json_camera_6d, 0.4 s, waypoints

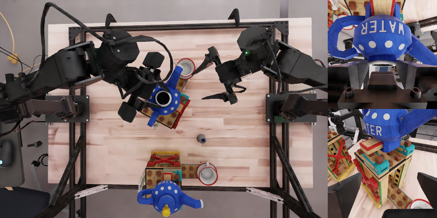R 115 -74 577, -82 34 47, -37 -93 3, 79. L -6 -31 509, 76 37 53, 45 -89 -2, 46. Camera 850, -5 0 -100
{"right": {"position": [0.115, -0.074, 0.577], "rotation": [-0.442, 0.147, -0.885, -0.373, -0.927, 0.032], "gripper": 0.079}, "left": {"position": [-0.006, -0.031, 0.509], "rotation": [-0.467, -0.262, 0.845, 0.455, -0.890, -0.025], "gripper": 0.046}}

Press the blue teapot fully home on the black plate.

{"right": {"position": [0.116, -0.074, 0.578], "rotation": [-0.445, 0.136, -0.885, -0.373, -0.927, 0.045], "gripper": 0.080}, "left": {"position": [-0.004, -0.031, 0.518], "rotation": [-0.463, -0.253, 0.850, 0.455, -0.890, -0.017], "gripper": 0.030}}
